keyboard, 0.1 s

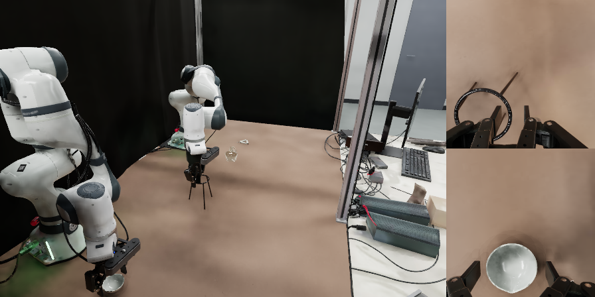R -350 746 636, 0 100 0, -47 0 -88, 88. L -121 637 1077, -1 100 0, -47 -1 -88, 36. Camera 767, 0 40 92, 100 0 0

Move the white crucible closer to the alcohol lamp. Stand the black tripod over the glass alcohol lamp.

-
